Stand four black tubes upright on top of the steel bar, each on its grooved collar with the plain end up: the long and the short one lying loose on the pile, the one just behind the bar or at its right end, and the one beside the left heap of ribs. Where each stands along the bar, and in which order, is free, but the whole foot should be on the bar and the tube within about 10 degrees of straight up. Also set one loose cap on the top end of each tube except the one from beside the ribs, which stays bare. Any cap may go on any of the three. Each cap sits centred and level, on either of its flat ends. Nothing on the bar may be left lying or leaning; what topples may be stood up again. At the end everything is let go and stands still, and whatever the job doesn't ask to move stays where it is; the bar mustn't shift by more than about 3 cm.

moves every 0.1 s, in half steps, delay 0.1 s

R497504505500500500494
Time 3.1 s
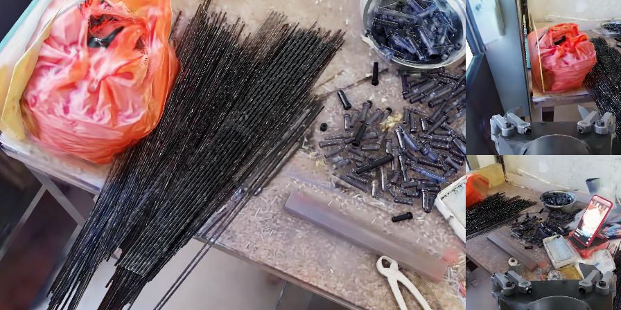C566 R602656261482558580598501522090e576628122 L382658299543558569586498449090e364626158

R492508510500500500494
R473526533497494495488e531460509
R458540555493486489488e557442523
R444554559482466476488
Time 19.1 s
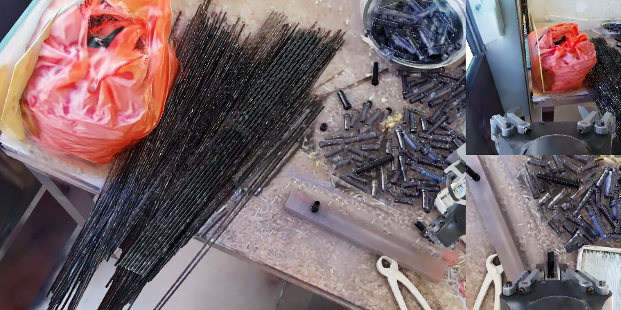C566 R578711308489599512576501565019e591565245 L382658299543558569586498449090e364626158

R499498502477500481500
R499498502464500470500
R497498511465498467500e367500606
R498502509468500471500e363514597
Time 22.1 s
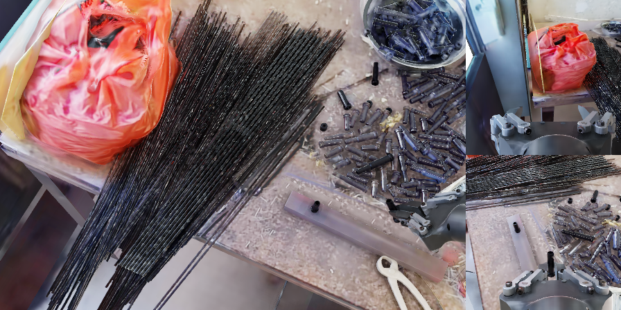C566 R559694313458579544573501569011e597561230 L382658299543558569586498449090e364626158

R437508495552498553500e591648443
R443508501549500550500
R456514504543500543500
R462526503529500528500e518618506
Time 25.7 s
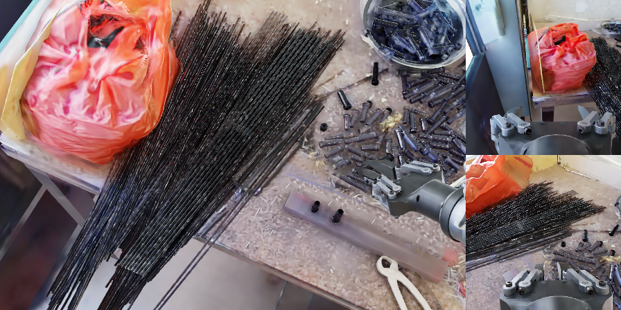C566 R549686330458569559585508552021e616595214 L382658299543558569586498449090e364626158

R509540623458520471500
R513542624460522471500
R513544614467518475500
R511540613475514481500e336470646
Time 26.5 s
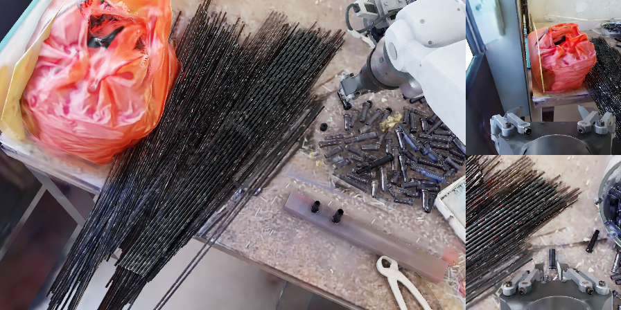C566 R550703368489595530594500533021e575586268 L382658299543558569586498449090e364626158

R503504505e479486507
Re481484507
R504496501
R504496501
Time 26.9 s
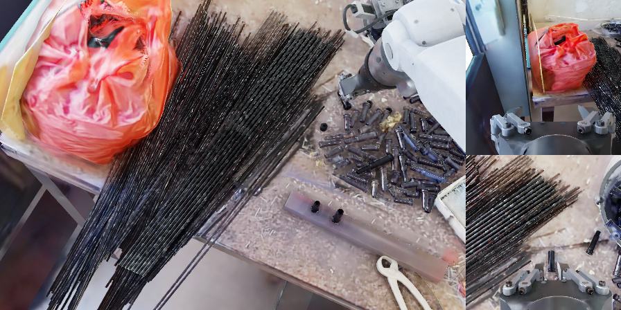C566 R550704369490595529594500533021e572586270 L382658299543558569586498449090e364626158

hold
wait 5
R499506504502502501500
R498514507
R495524505500502500500e477508514
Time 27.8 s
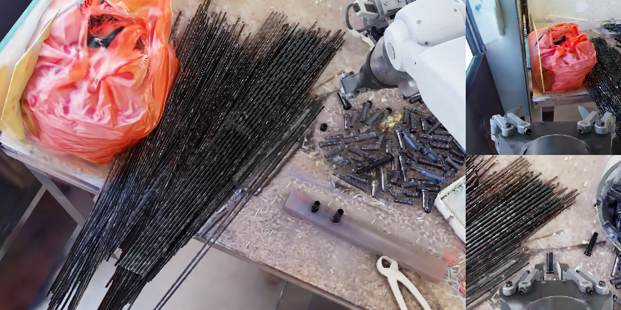C566 R550705369489595531595500533021e572586270 L382658299543558569586498449090e364626158

R494526510e469510518
R498522511
R504518507
R499512504
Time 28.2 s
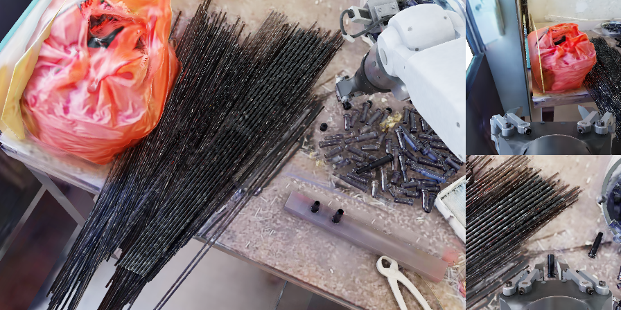C566 R550709371489595531595500532021e568588273 L382658299543558569586498449090e364626158

R499506504
R499504504500500500494e481494507
R499502502500500500494e479492507
R502500501500500498489
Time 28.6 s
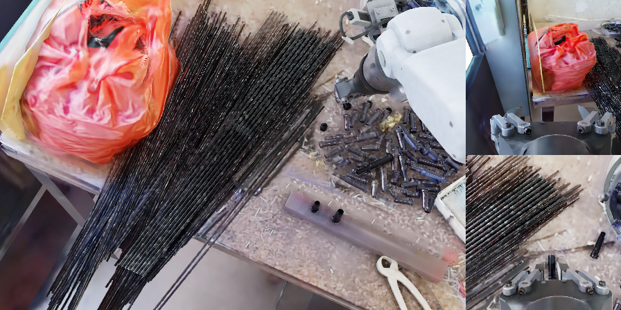C566 R549711371489595530595501531018e567589273 L382658299543558569586498449090e364626158

R502498501500500498490
R499498502500500498492
R499500502500500500493
R500500502500500500495
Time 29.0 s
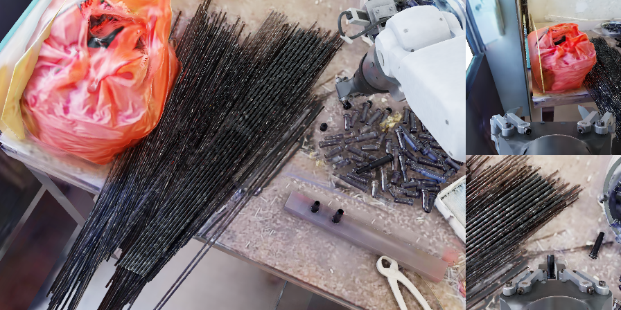C566 R549710371490595530595500532012e566588274 L382658299543558569586498449090e364626158

R500500500500500500495
R500502500500500500504
hold
hold
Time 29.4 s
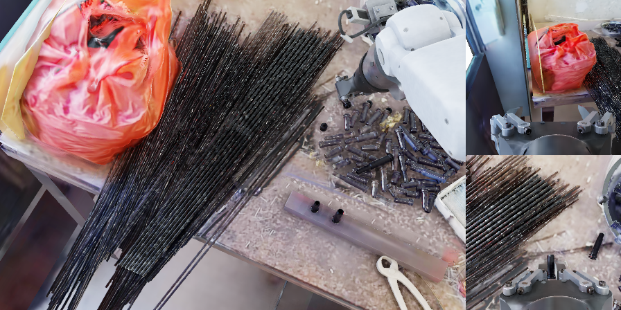C566 R549710371490595530595500532012e565588274 L382658299543558569586498449090e364626158

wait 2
R498494500
R497486503
R493460506500488500500
R489436507500476500500
R511444487502456500500
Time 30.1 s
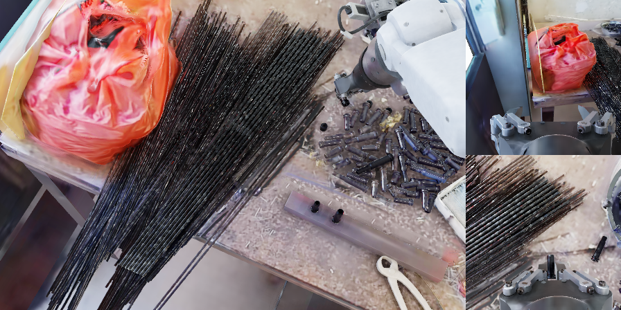C566 R547704371486595529592501540012e566585273 L382658299543558569586498449090e364626158

R530464462502438500500
R547496439500432498500
R543510438500432498500
R540516443500438498500
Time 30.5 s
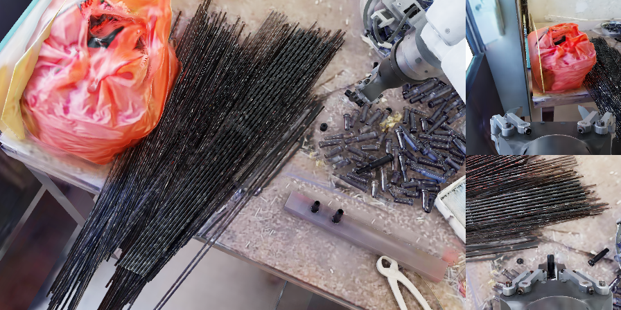C566 R552700363475594522566500575012e568582271 L382658299543558569586498449090e364626158

R540516451500444498500
R534522461500464500500e529522491
R529526468500480500500e532518488
R511518479500492502500
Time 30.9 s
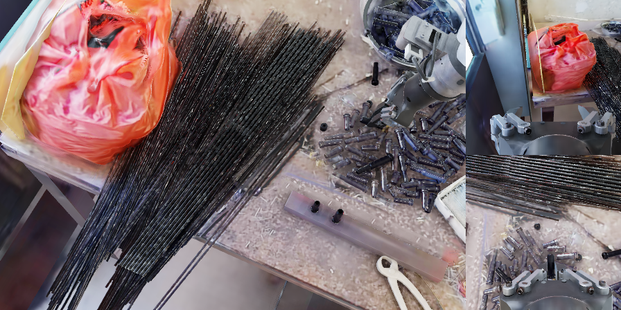C566 R559704354471595512536499593012e572585270 L382658299543558569586498449090e364626158

R498512490
R497506497
hold
R500502500500500500514
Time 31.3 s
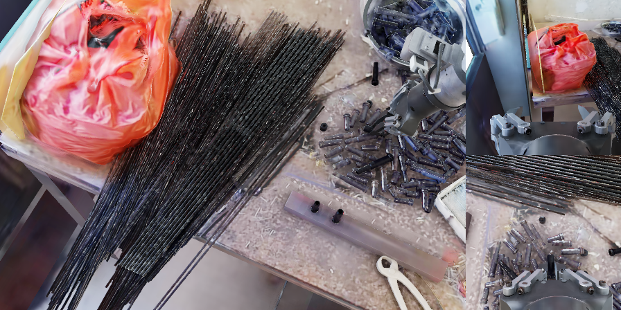C566 R560706352470595511534500594012e574586269 L382658299543558569586498449090e364626158

R500502500500500500508
R500502500500500500505
hold
hold
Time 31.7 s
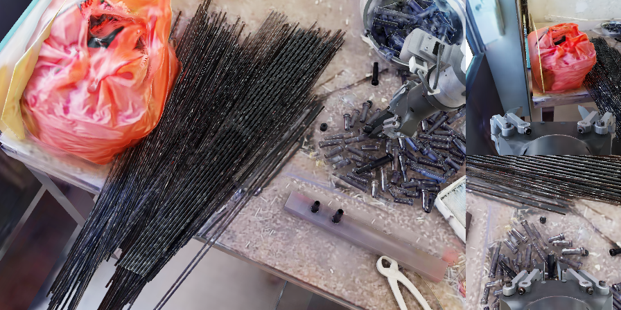C566 R559707352470595511534500594020e573586270 L382658299543558569586498449090e364626158

hold
R502500500499500496500
R502498500496500491500
R500498500490500474500
R500496500483500457500e437488528
R498496500481498447500e418500534
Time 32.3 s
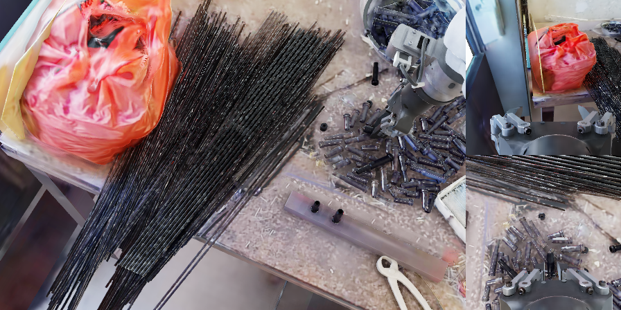C566 R561707351483598506535500594020e567585272 L382658299543558569586498449090e364626158

R494498501481498447500
R494502501482498453500
R500502502486500458500
R507500504493500473500
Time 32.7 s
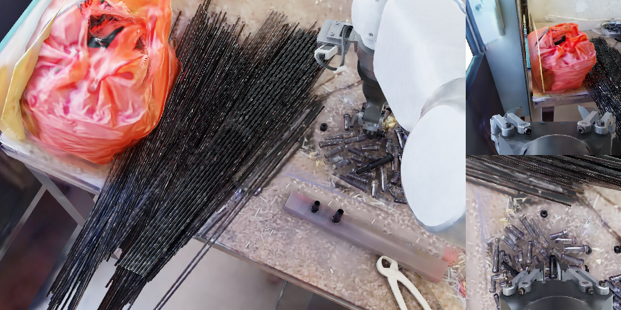C566 R560707351519598492534500594020e550588279 L382658299543558569586498449090e364626158

R497500505497500488500
R500498502499500496494
R496502501500500500494
R500500500500500500490
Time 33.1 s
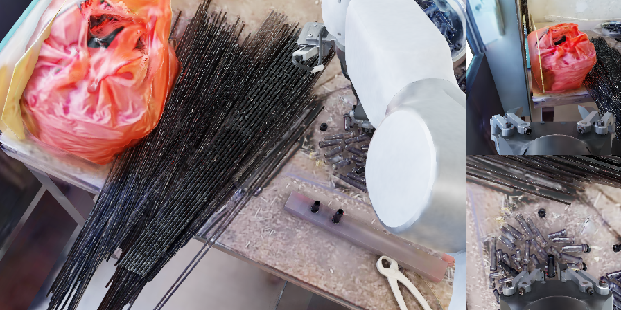C566 R561707352528596490534500594017e545592280 L382658299543558569586498449090e364626158

R501500498500500500491
R501500498500500500492
R500500498500500500493
R500500500500500500495
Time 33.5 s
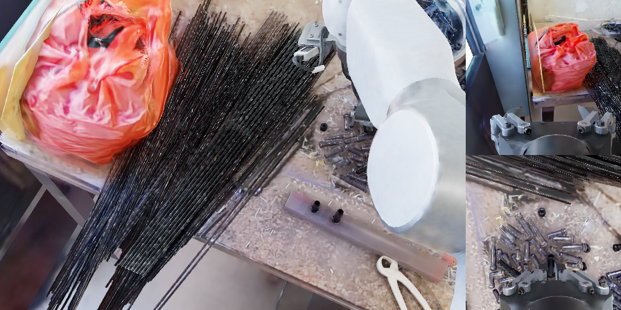C566 R561707351528596491534499594012e545592280 L382658299543558569586498449090e364626158

R500500500500500500495
R500492500500500500504
R500486500
R495460487506504509500
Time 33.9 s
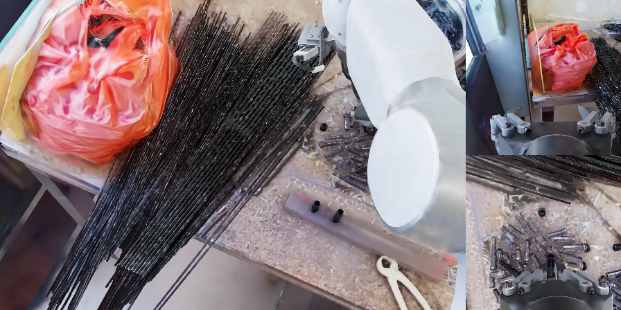C566 R561706352528596491534499594012e549587278 L382658299543558569586498449090e364626158

R494438475512508516500
R490440459526514533500
R479460445538520548500e684408386
R477478421540522556500e703448359
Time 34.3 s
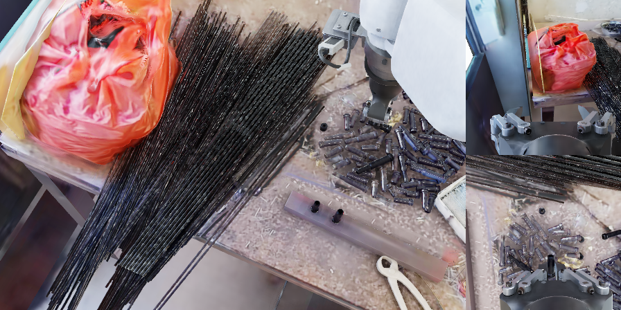C566 R561695347507599509545489588012e568574265 L382658299543558569586498449090e364626158

R462488421541520558500
R464496418540520556500
R467500422542520556500
R467504424542520556500
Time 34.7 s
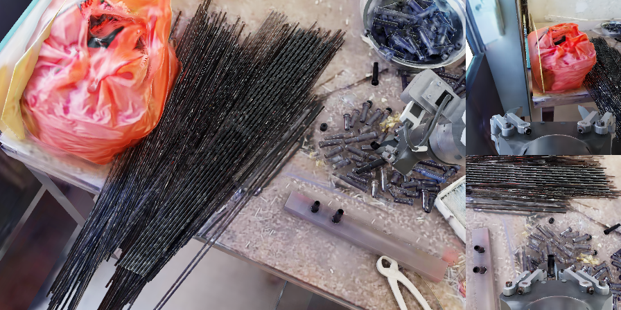C566 R557693336476589538562483577012e600574238 L382658299543558569586498449090e364626158

R473508422540522556500
R475516422540522556500
R478518425540522554500
R483524428534520549500
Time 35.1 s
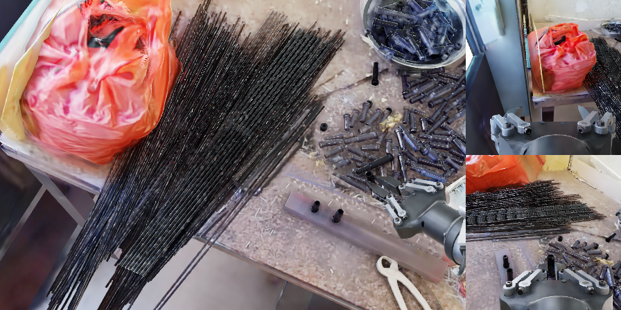C566 R552692323454556569578489561012e617592210 L382658299543558569586498449090e364626158

R486526433532520546500
R490540443519512528500
R494552450507506513500e500542508
R499532478e501532498
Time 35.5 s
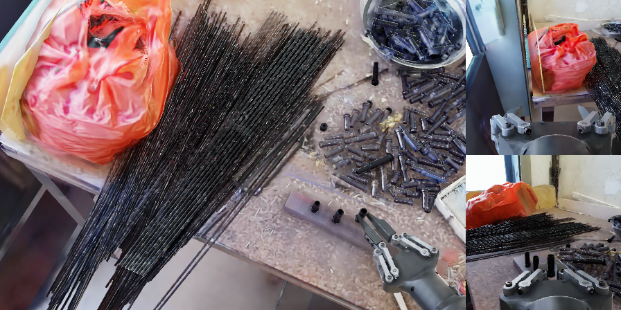C566 R549696311451527583586499551012e619603205 L382658299543558569586498449090e364626158

R504520491
R505508503
R502508501
R502504501
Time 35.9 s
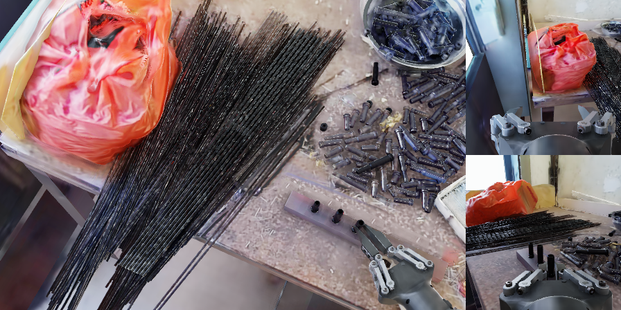C566 R549700309452526584587500550012e619607206 L382658299543558569586498449090e364626158

R502504501
R502504501
R502504501e501504494
R504504499e500504492
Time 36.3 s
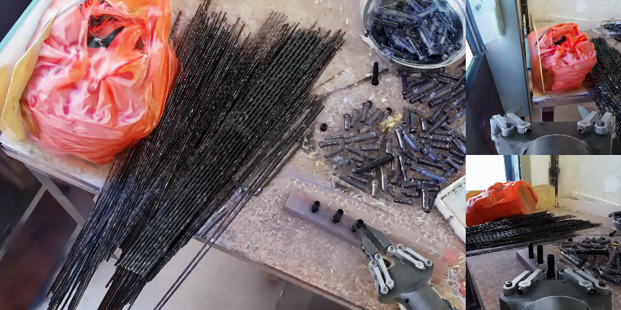C566 R549700309452526584587500550012e619607206 L382658299543558569586498449090e364626158

R503502497
R501502498
hold
hold
R502502500500500500514
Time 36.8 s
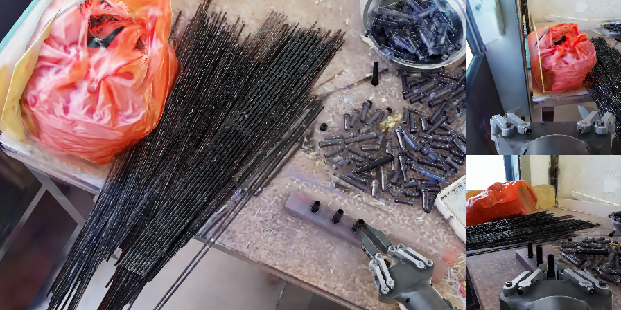C566 R549700309452526584587500550012e619607205 L382658299543558569586498449090e364626158

R500502500500500500510
R500500500500500500507
R499496502
R499496502
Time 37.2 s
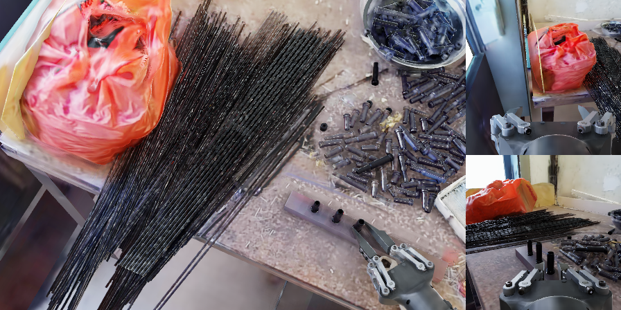C566 R549701309452527584587500550021e619607205 L382658299543558569586498449090e364626158

R499496502
R501492496
R504488491
R511468477496492491500
R515450468493486481500
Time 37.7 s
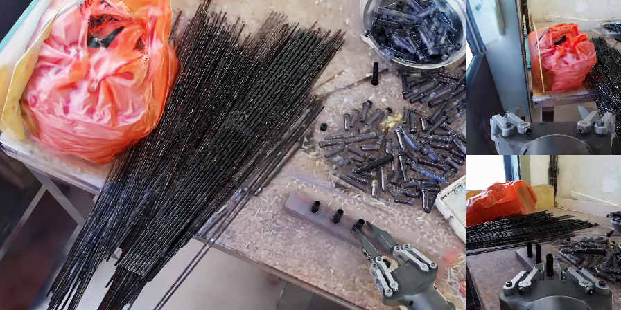C566 R550699307451528583586499551021e619607200 L382658299543558569586498449090e364626158

R516434482491476463500
R506436492485464448500
R509438531489462445500
R508458550488460443500
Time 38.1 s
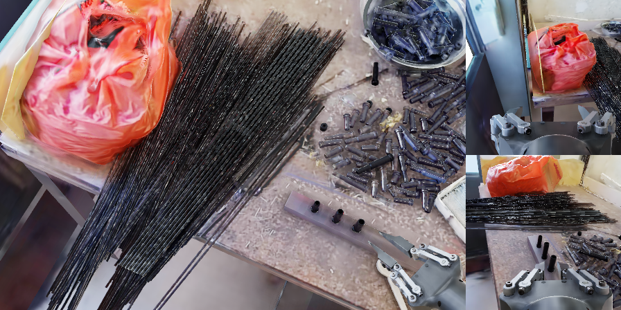C566 R553691302447553567570482569021e618605181 L382658299543558569586498449090e364626158

R508482558486458440500
R510496559486458440500
R510504557486458440500
R512508557484458440500
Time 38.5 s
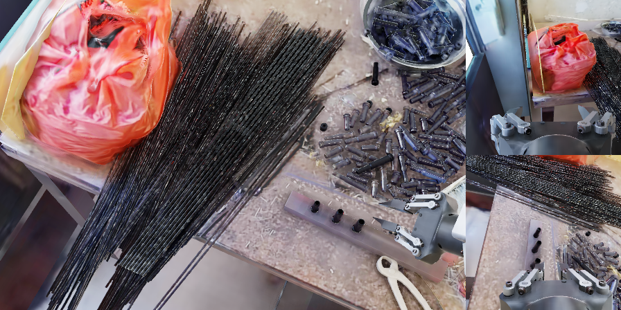C566 R554690312459580544534469589021e618596203 L382658299543558569586498449090e364626158

R512512557483458438500e445434657
R514514558483460438500e426442654
R509516553482460441500
R511516553482460441500
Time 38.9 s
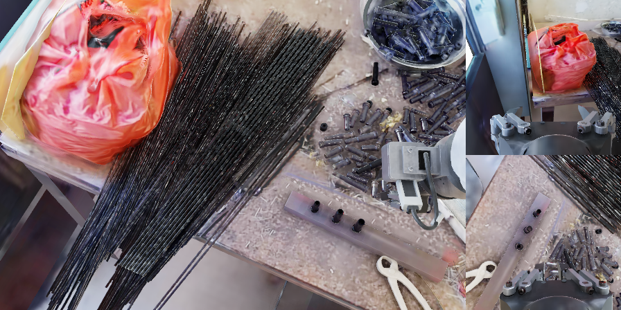C566 R556693323493597521486478597021e603581237 L382658299543558569586498449090e364626158

R512518551484464444500
R512520549485466448500
R512526542490478465500
R514530542493488481500
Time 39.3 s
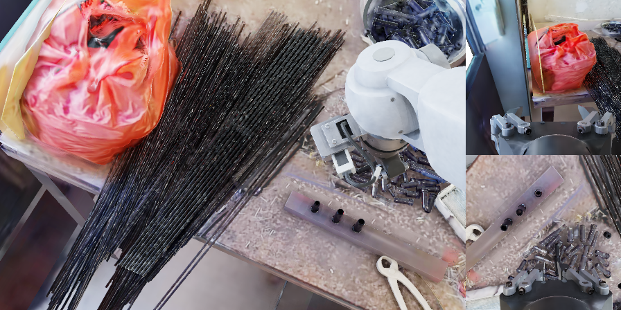C566 R557696331521597514460495592021e584575258 L382658299543558569586498449090e364626158

R516524523496496491500
R509514510
R505506503
R502502501
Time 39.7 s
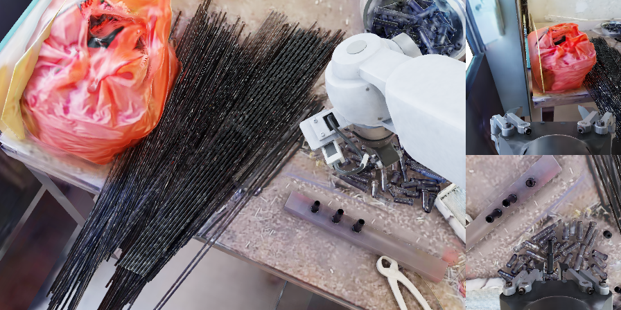C566 R559700336526596512457500590021e578578264 L382658299543558569586498449090e364626158

hold
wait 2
R504508501
R506516501
R509526502
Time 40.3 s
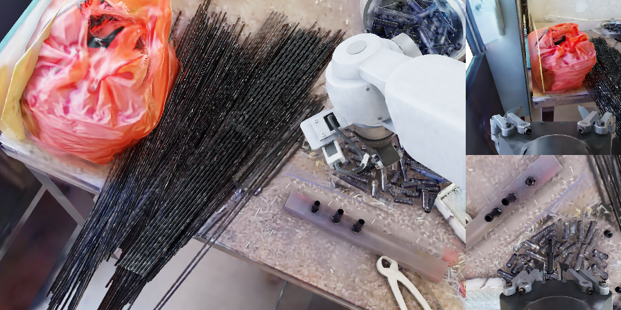C566 R559701336527596512457500590021e578578264 L382658299543558569586498449090e364626158

R509528504
R507524504
R505518503
R503512503
